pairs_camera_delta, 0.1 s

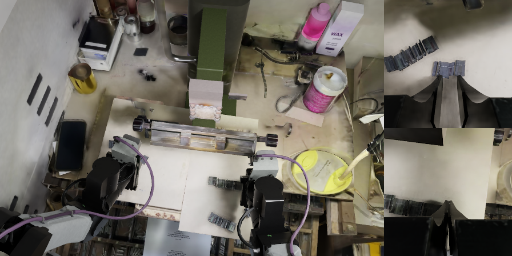R 151 138 902, -3 -53 85, 100 -1 3, 0. L -154 93 929, 31 -53 79, 93 34 -14, 21. Camera 901, 2 -43 -90

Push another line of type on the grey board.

R: position x=-4 y=+11 z=+6 rotation rx=-1.5 ry=+0.8 rz=+1.3 | L: position x=-4 y=+1 z=-18 rotation rx=-0.7 ry=-0.3 rz=+0.5 grip=-1
